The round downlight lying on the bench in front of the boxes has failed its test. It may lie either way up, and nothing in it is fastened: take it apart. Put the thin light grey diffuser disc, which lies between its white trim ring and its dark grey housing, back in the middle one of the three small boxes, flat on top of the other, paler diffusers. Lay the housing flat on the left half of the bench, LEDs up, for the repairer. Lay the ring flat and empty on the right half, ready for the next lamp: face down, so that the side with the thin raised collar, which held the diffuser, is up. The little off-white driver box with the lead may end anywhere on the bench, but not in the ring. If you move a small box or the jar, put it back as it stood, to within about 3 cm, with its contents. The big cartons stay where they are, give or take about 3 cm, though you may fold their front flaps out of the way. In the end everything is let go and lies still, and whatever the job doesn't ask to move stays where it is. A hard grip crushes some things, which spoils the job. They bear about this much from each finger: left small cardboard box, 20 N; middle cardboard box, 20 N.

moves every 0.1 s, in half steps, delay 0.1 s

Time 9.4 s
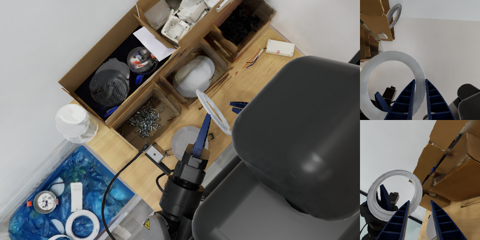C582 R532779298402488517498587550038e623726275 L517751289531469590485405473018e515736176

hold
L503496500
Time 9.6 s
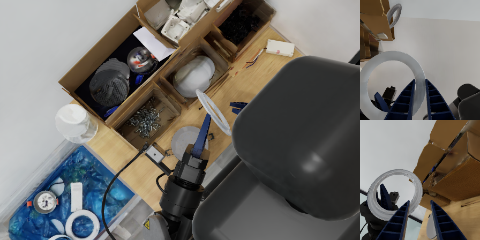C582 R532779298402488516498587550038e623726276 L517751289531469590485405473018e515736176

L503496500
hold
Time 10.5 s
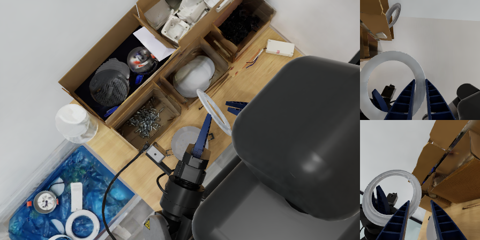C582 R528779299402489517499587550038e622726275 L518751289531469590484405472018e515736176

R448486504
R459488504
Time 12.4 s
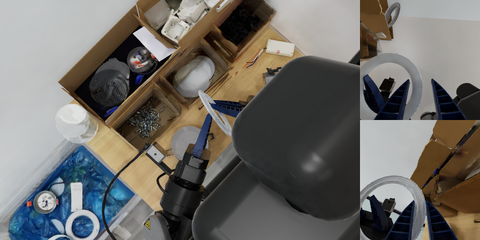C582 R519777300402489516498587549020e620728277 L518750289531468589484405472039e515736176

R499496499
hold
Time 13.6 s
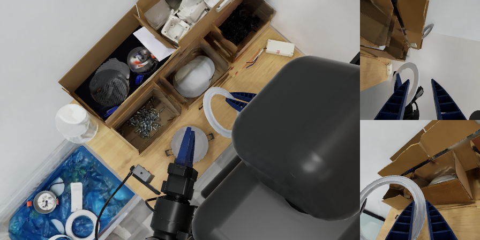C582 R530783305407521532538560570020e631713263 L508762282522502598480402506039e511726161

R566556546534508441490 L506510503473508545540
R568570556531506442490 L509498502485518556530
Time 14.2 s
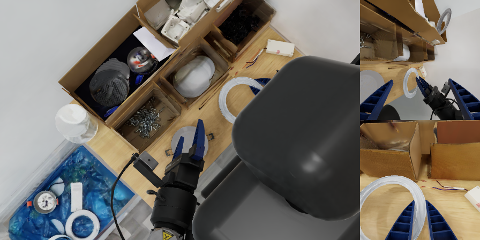C582 R550803320434558548561503579019e630710257 L508766282521538590544414526101e462710169

R501534511503500494490 L499550499478542558500
R496528507 L499574499466544556500
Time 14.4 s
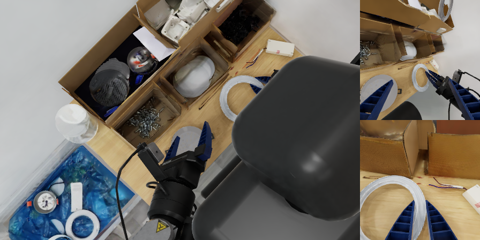C582 R551807321436560549560499580019e629712258 L508770282524549584565428523101e452705180

R496516504 L497582500460542553500
R496504504 L497580500457540548500
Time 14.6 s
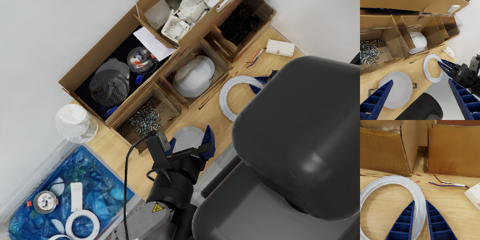C582 R551810322437560549560499580019e628714258 L508779281525565572581445522101e446702195

R497500503500502500514 L497560500456534549500e499490657
R499500501500502500512 L493542502459528555500e525510649
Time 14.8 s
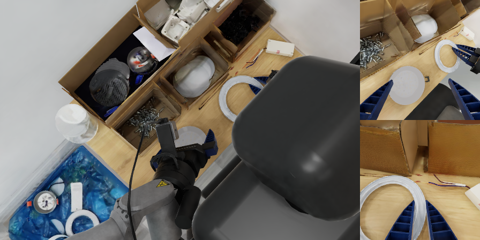C582 R551810322437560549560499580020e627714258 L507788280520580556592464518101e443700212

R497484500500500500510 L504526504464520546500
R499468501 L503524505470516540500
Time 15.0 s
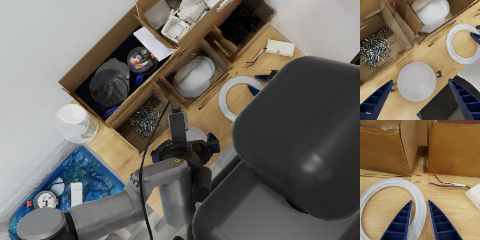C582 R551810322437560549561499579029e627714258 L506791280511589545597480515101e445701223

R511448499 L502524507484510524500e537532549
R523436502 L503528505495504509500e521542495
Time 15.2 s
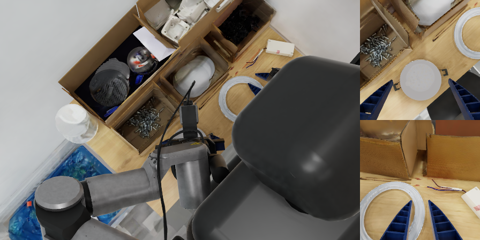C582 R551807323437560549560498580030e629713258 L507794280500594534599496511101e450702237

R528446501 L501522496
R526462501 L503506500
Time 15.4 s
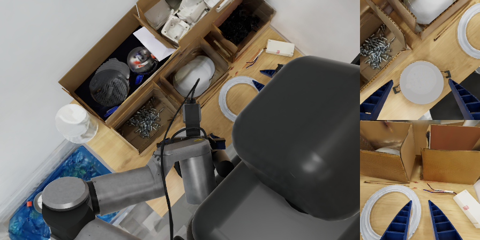C582 R553799323437560549560499580030e634707259 L507797280497595532600500509101e453707236

R517482502
R507494501 Le501510487
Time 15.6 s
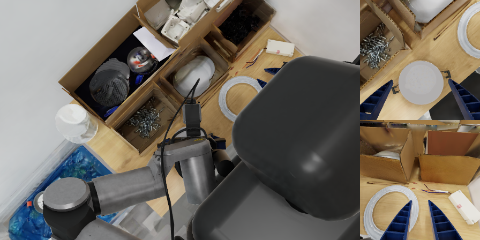C582 R555796323437560549560499580030e636704259 L507798280497595531600500509101e453707236

Le501510487
hold
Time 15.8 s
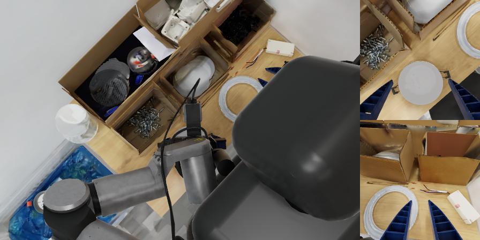C582 R555795323437560549560498580030e636703259 L507797280497595532600500508101e453708235

hold
hold
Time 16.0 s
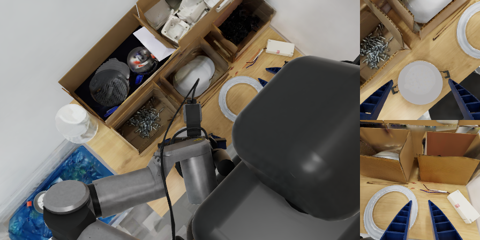C582 R556795323437560549560499580030e636703259 L507797280497595532600500509101e453708235

hold
hold
hold
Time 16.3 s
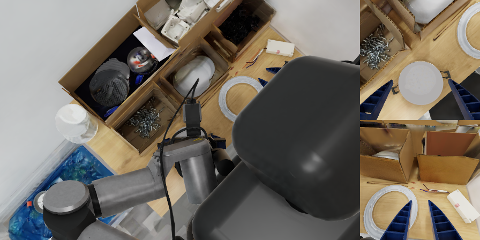C582 R556795323437560549560499580030e637703259 L507797280497595532600500509101e453708235

hold
L500508497
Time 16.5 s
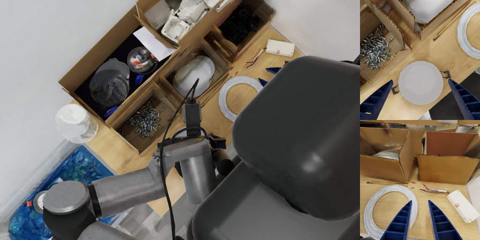C582 R556795323437560549560499580030e637703259 L507797280497595532600500509101e453709235

L501518496
L503524494
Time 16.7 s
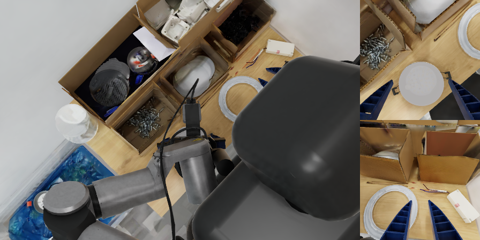C582 R556795323437560549561499580030e637703259 L506798280497595532600500509101e453709234

L505524494e509528475
L504522496e510530471
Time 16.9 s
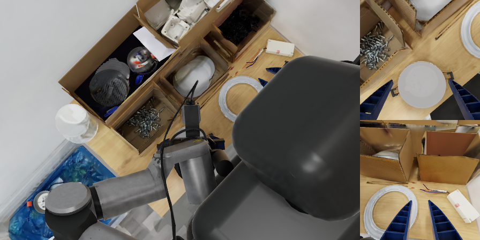C582 R556795323437560549561499580030e637703259 L506801280497595532600501509101e454711233

L503520497
L500510500
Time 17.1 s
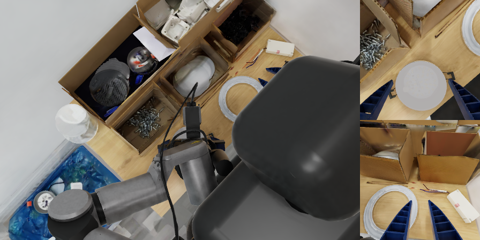C582 R556795323437560549561499580030e637703259 L507802280497595532600500508101e455713231

L504502501
L506500500501500499495
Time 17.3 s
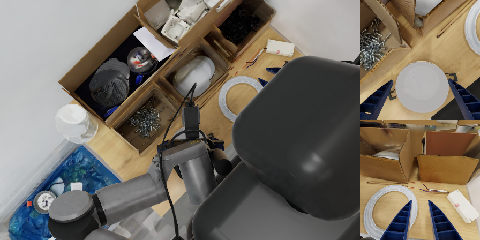C582 R556795323437560549561499580030e637703259 L506804280496595532600501509101e455714230

L506500500501500499495
L504500498499500499494
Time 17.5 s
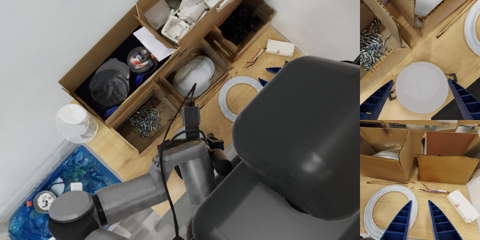C582 R556795323437560549561499580030e637703259 L506804280496595532600501509100e455714230

L504500498499500499494
L503500500500502500494
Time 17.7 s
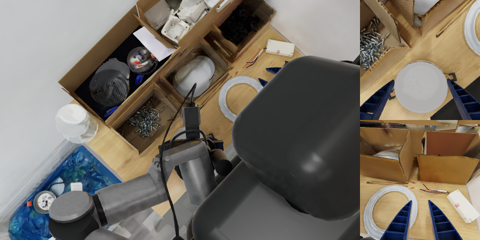C582 R556795323437560549561499580030e637703259 L507804280497595531600500509096e455714230

L501500501500502500495
L503500500500500500495
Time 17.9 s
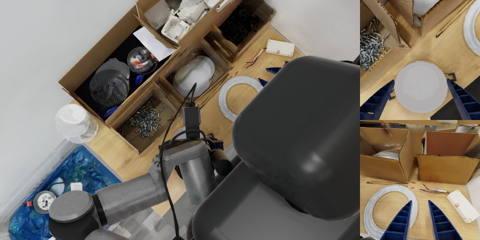C582 R556795323437560549561499580030e637703259 L507804280497595532600500509096e455714230

L500500500500500500507
hold
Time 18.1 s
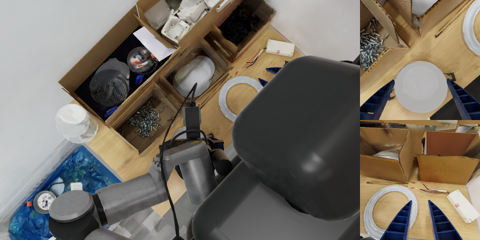C582 R556795323437560549561499580030e637703259 L507804280497595532600500509096e455714230

hold
hold
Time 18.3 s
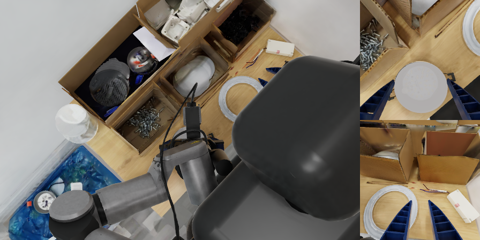C582 R556795323437560549561499580030e637703259 L507804280497595532600500509096e455714230

L500484500
L500470500
L512442516496498499500
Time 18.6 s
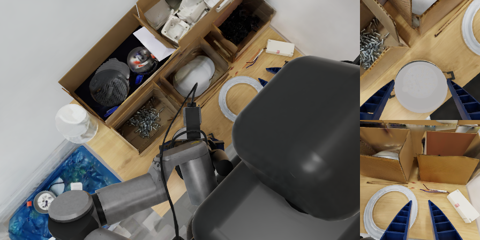C582 R556795323437560549561499580030e637703259 L507803279497595531600500509096e455714230

L524426530490496499500e508482545
L540406554490496496500e524480570
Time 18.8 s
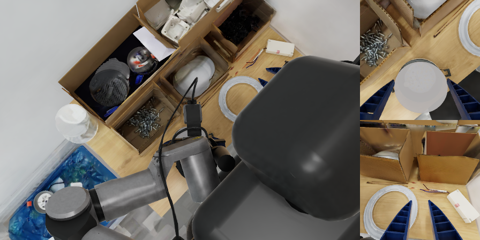C582 R556795323437560549561499580030e637703259 L508796280497596528600501510096e455711234

L547400561487494496500
L527416586501492501500
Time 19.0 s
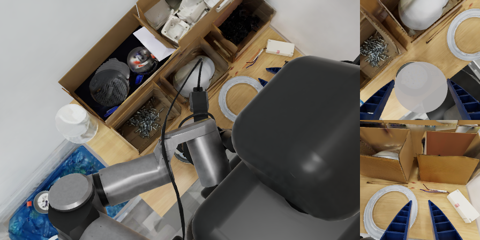C582 R556795323437560549561499580030e637703259 L512787285497597522599500512096e457709241

L511438601516488503500
L484476614526486504500
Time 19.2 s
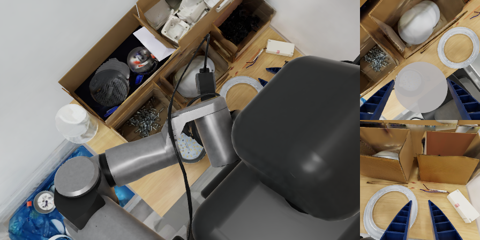C582 R556795323437560549561499580030e637703259 L515779294496597524599500515096e460707248

L472498630533488505500
L471514622522490506500
